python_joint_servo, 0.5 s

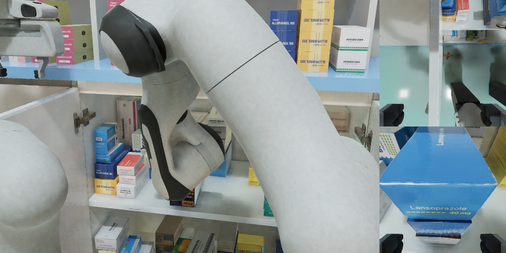R joints 79 39 -47 -134 -5 196 92, 522 90 129, 65 7 -76, 11 -99 0, 77. L joints -42 -73 41 -140 41 76 29, 266 386 436, -1 0 -100, 0 -100 0, 78. Camera -450 -141 563, 93 20 -29, 21 -98 0
right.servo_j([1.383, 0.679, -0.813, -2.341, -0.087, 3.414, 1.609])
right.gripper.move(0.077)
left.servo_j([-0.728, -1.282, 0.721, -2.449, 0.710, 1.323, 0.510])
left.gripper.move(0.078)

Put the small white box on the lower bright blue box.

right.servo_j([1.596, 0.742, -1.102, -2.502, 0.066, 3.631, 1.589])
right.gripper.move(0.078)
